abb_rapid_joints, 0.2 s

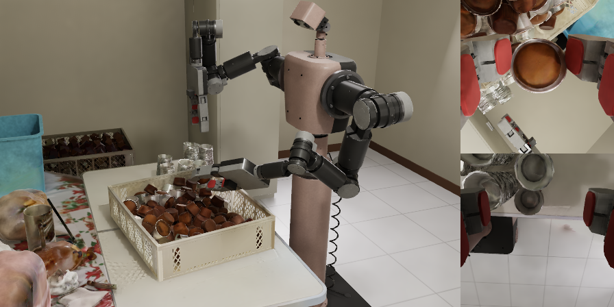R joints -26 72 -118 111 80 -146 -109, 332 -416 217, -2 1 -100, 1 -100 -1, 106. L joints -85 -113 111 -130 -23 82 -96, 463 36 161, 47 -80 -36, 75 15 65, 55. Camera 955 1675 886, -32 -88 -34, -94 34 0
T_ROB_R: MoveAbsJ [-26.0,71.6,-117.5,111.0,79.5,-146.2,-109.2], vmax, fine, tool0;
T_ROB_R: g_MoveTo 106.0;
T_ROB_L: MoveAbsJ [-85.2,-113.3,111.2,-130.1,-22.9,82.1,-96.4], vmax, fine, tool0;
T_ROB_L: g_MoveTo 54.9;

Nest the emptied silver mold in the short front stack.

T_ROB_L: MoveAbsJ [-81.9,-112.8,105.3,-127.0,-31.8,76.0,-100.9], vmax, fine, tool0;
T_ROB_L: g_MoveTo 54.4;
